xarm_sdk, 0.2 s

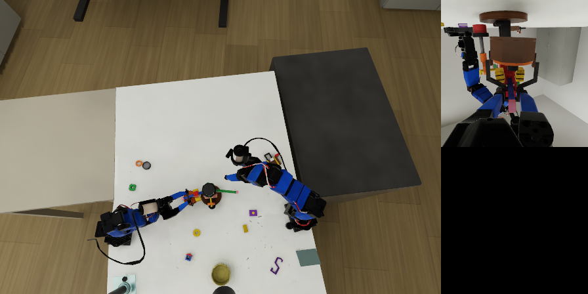R 146 -88 199, 37 54 -75, 80 -60 -3, 44. L 86 75 106, 32 -95 0, 95 32 3, 22. Camera -25 -43 894, 33 -1 -94, -8 -100 -1
right.set_servo_cartesian([146.0, -88.3, 199.0, -177.7, -41.2, 52.0])
right.set_gripper_position(325)
left.set_servo_cartesian([86.2, 75.2, 106.2, 84.6, 88.4, 13.4])
left.set_gripper_position(167)

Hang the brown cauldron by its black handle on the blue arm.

right.set_servo_cartesian([123.2, -82.2, 214.0, -177.7, -41.3, 55.0])
right.set_gripper_position(284)
left.set_servo_cartesian([86.1, 75.4, 104.3, 117.2, 88.2, 46.0])
left.set_gripper_position(247)
